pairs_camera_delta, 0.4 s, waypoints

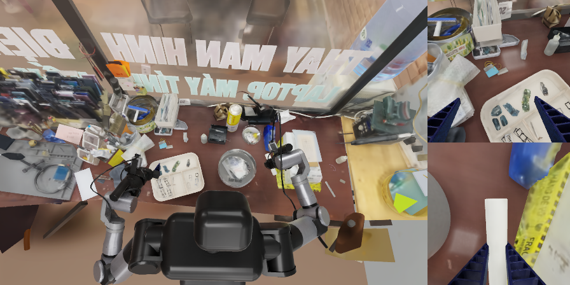R 328 121 1287, -9 10 99, 96 -26 11, 23. L -327 99 1142, 19 -54 82, 97 21 -9, 103. Camera 1322, 1 -33 -94

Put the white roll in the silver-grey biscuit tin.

R: position x=-14 y=-18 z=-47 rotation rx=+0.8 ry=+0.3 rz=+1.0 grip=-23 | L: position x=+23 y=+8 z=+10 rotation rx=-8.3 ry=-1.4 rz=-3.6
